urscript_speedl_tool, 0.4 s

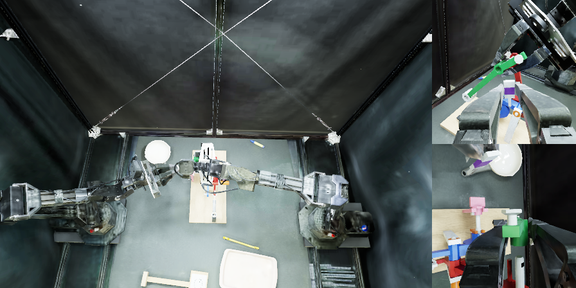R -53 999 413, -49 73 48, 2 -54 84, 20. L -127 984 368, 91 -2 42, 40 -23 -89, 13. Camera 1249, 2 90 43, 100 -2 0

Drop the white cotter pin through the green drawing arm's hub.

speedl(in_tool([-0.024, -0.003, -0.013, 0.00, 0.00, 0.00]), a=5) # right
rq_move(255) # right
speedl(in_tool([0.000, -0.001, 0.000, 0.01, 0.00, 0.00]), a=5) # left
rq_move(255) # left
